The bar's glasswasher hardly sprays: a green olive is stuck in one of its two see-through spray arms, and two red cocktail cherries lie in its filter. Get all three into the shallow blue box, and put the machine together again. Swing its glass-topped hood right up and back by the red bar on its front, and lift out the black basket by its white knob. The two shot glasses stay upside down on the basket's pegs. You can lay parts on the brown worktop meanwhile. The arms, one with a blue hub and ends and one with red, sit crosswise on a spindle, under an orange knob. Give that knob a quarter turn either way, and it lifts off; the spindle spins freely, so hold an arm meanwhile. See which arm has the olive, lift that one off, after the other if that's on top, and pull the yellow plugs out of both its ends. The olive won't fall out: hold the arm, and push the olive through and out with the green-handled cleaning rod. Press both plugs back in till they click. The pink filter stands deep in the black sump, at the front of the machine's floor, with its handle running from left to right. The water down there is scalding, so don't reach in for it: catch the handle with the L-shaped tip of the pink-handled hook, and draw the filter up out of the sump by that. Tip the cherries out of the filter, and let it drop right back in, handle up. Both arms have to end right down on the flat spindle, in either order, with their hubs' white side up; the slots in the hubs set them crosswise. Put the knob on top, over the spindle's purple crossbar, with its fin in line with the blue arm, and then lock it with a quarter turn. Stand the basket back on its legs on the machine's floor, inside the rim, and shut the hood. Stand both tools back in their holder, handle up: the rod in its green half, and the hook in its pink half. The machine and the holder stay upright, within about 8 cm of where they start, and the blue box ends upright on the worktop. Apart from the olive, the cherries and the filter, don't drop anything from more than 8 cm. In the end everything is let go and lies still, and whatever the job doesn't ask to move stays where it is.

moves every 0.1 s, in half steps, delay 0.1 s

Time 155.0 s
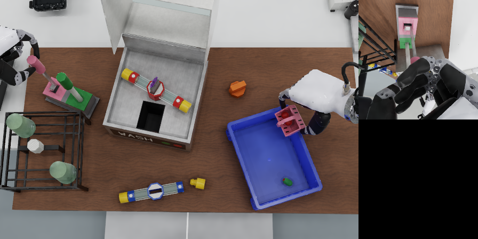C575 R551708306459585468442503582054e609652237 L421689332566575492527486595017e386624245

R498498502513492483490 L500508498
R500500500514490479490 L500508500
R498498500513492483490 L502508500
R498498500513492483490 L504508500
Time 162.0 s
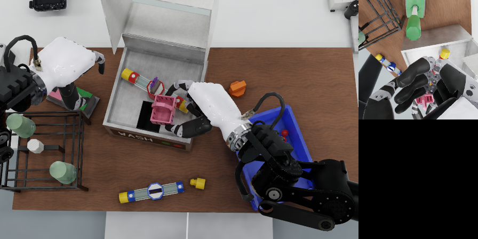C575 R487690307405531503500490600054e587662254 L452682317536592485542499591052e388618246

R474502504498502504490 L500494502
R478502504 L500494504
R482502504498500504490 L500496504
R486500503 L500496502
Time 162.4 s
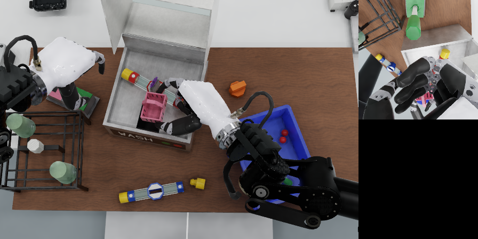C575 R482691308404528504501491600054e583662256 L452682317536592485542499591052e388618246

R490500503e493486513 L500494502
R490500501e493484515 L500494502
R492502503 L500496502
R490504503 L500496502
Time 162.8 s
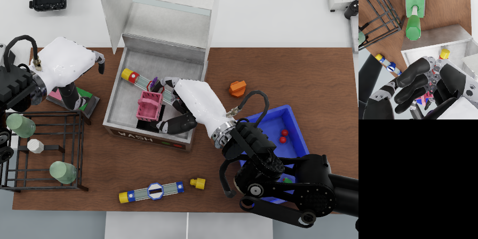C575 R481691309404527504502491600054e582661258 L452682317536592485542499591052e388618246

R490504501 L500494502
R494502499 L500494502
L500496502
L500496502
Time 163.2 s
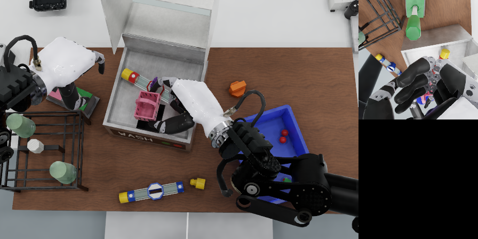C575 R479692309404527504502491600054e581661258 L452682317536592485542499591052e388618246

L500494502
L500494502
L500496502
L500496504
L500494504
L500494502
L500496502
L500496502
L500494502
L500494502
L500496502
L500496504
L500494504
L500494502
L500496502
L500496502
L500494504
L500494504
L500496502
L500496502
L500494502
L500494502
R500500500500502500515 L500496502
R500500500500502500515 L500496502
R500500498500500500511 L500496502
R500500498500500500505 L500494502
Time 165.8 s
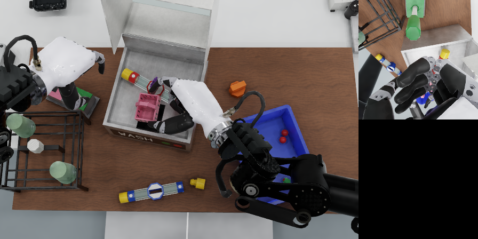C575 R479692309404527505503491600057e580661258 L452682317536592485542499591052e388618246

R500500500 L500494502
L500496502
L500496502
L500496502
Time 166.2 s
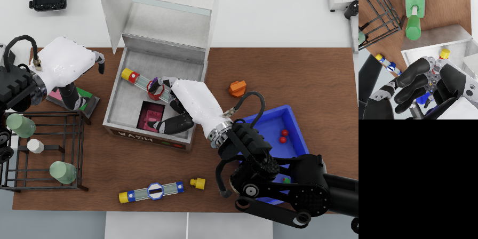C575 R479692309404527505503491600058e580661258 L452682317536592485542498591052e387618246

L500496502
L500496502
L500496502
L500496502
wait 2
